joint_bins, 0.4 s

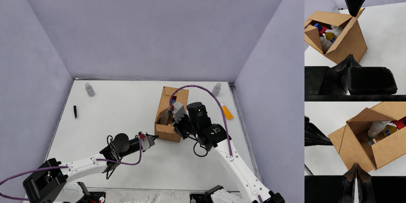R joints 27 71 70 -44 -18 -16, 274 -125 231, 48 56 -67, 76 -65 0, 0. L joints -50 81 34 42 14 21, 256 -41 184, 44 -90 -8, -86 -39 -34, 0. Camera -86 -35 980, 56 2 -83, 2 -100 -1

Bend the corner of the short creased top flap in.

128 128 128 128 128 127 0 135 123 145 105 135 129 0
